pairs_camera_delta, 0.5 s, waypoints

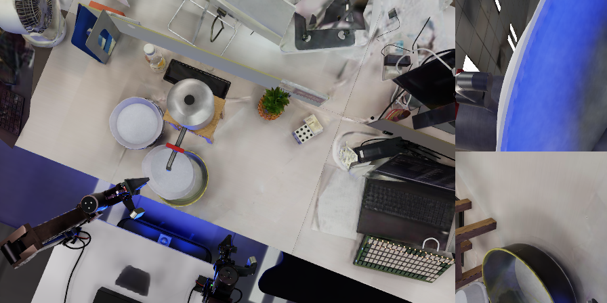R -2 308 1273, 11 -64 76, -12 75 65, 60. L -274 96 1277, 90 -41 -14, 15 -1 99, 3. Camera 1514, 0 -7 -100

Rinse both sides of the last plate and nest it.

R: position x=+0 y=-1 z=+1 rotation rx=+0.2 ry=-0.2 rz=-0.3 grip=+1 | L: position x=-20 y=-10 z=-4 rotation rx=-12.3 ry=+3.7 rz=+1.5 grip=-3
